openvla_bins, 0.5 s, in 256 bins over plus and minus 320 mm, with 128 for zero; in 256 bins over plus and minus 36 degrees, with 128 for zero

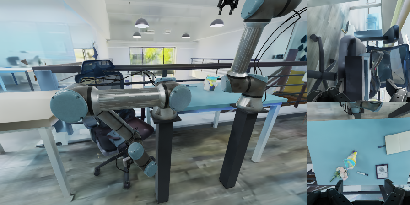R 558 -689 961, -3 80 60, -98 9 -16, 87. L -200 324 889, -61 -10 79, -11 -97 -20, 88. Camera 350, 0 -94 -34

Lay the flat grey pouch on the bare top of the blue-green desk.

128 128 128 128 128 128 255 127 130 129 134 126 133 255
